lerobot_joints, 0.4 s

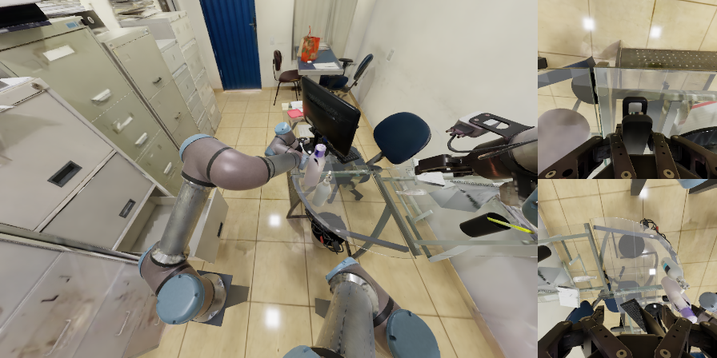R joints 44 -127 111 -95 -71 -40, 370 -369 433, 48 -2 -88, 3 100 -1, 87. L joints 60 -39 73 -143 -112 47, 743 -77 39, 9 -49 -87, 98 18 0, 37. Camera 57 26 771, 58 12 -80, 13 -99 -5
{"right_j1.pos": 44.0, "right_j2.pos": -127.3, "right_j3.pos": 110.7, "right_j4.pos": -94.5, "right_j5.pos": -71.0, "right_j6.pos": -40.3, "right_grip.pos": 99, "left_j1.pos": 60.3, "left_j2.pos": -39.5, "left_j3.pos": 72.6, "left_j4.pos": -143.0, "left_j5.pos": -112.1, "left_j6.pos": 46.8, "left_grip.pos": 43}

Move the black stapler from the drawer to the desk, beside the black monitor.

{"right_j1.pos": 44.0, "right_j2.pos": -127.3, "right_j3.pos": 110.7, "right_j4.pos": -94.5, "right_j5.pos": -71.0, "right_j6.pos": -40.3, "right_grip.pos": 100, "left_j1.pos": 60.3, "left_j2.pos": -39.2, "left_j3.pos": 72.7, "left_j4.pos": -143.3, "left_j5.pos": -112.1, "left_j6.pos": 46.8, "left_grip.pos": 0}
